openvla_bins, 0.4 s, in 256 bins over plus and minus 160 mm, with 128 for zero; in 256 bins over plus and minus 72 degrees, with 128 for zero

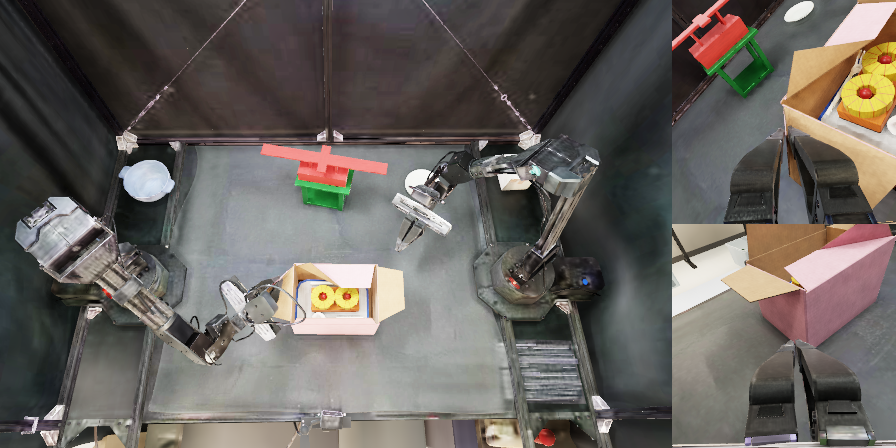R 151 55 995, -57 81 -11, -79 -51 34, 0. L -129 127 927, 53 -51 67, 63 77 9, 2. Camera 1033, 1 -42 -91

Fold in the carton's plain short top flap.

133 167 117 120 128 137 0 128 129 127 128 128 128 0
